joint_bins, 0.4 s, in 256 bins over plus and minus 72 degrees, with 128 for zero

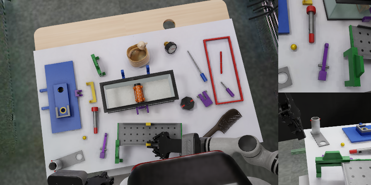R joints -6 102 -147 -77 111 26 -117, 133 -3 72, 16 80 -58, 98 -19 1, 10. L joints 32 -79 156 121 7 -33 -54, 63 164 100, 29 -32 -90, -17 -94 28, 0. Camera 155 35 984, 18 -3 -98, -17 -98 0

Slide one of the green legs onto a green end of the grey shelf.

127 133 134 138 133 137 116 0 128 128 128 128 128 128 128 0
